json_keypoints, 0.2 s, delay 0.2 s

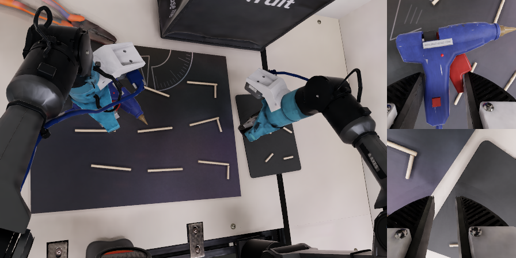R 297 -290 43, -2 0 -100, 58 -82 -1, 24. L 334 62 58, -2 -37 -93, -89 -42 19, 45. Camera 153 195 720, 17 -44 -88, -9 -90 43
{"right": {"points": [298.9, -290.0, 162.9, 284.0, -272.2, 43.1, 309.2, -307.9, 42.6]}, "left": {"points": [336.2, 106.4, 169.4, 305.2, 48.0, 64.1, 362.8, 75.4, 52.0]}}

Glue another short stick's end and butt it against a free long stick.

{"right": {"points": [294.5, -328.7, 168.1, 273.6, -316.8, 48.5, 309.8, -341.7, 47.7]}, "left": {"points": [335.2, 130.8, 170.5, 324.9, 81.3, 61.2, 342.6, 89.8, 57.6]}}
